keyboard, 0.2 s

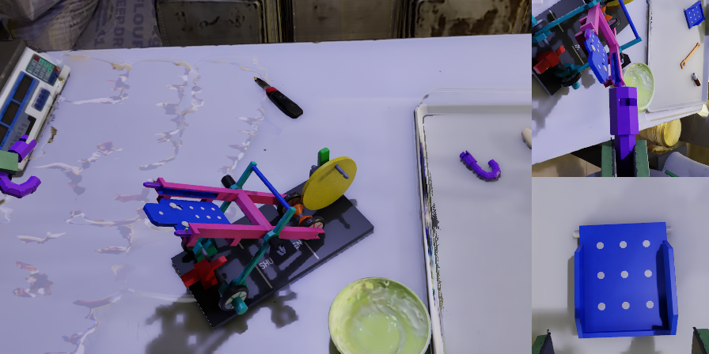R 533 773 603, -35 92 -19, -47 0 88, 87. L -331 427 381, 69 69 24, 71 -71 -1, 13. Camera 846, -7 78 63, 100 9 0

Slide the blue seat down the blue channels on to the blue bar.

R> a5 f13 s2 L> x13
